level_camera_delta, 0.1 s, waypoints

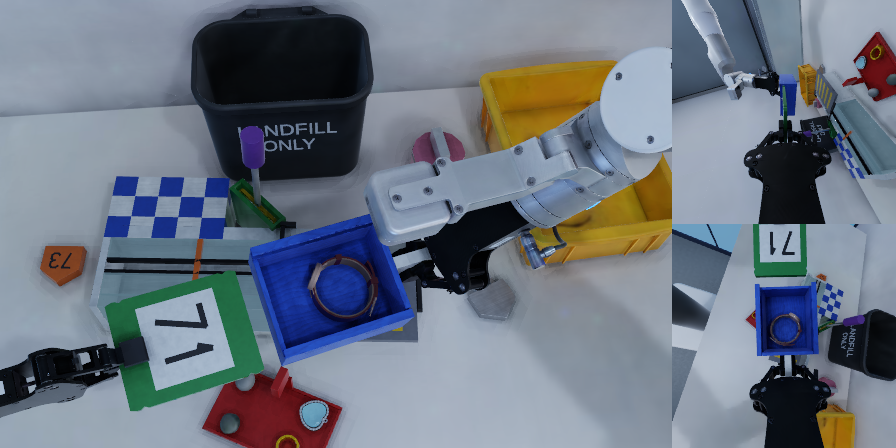R 62 545 284, -56 83 1, -33 -24 92, 10. L -153 518 194, 93 8 35, -15 97 19, 5. Camera 744, 0 86 51, 100 0 0

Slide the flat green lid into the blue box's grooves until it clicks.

R500500500500500500490 L502497503501500500495
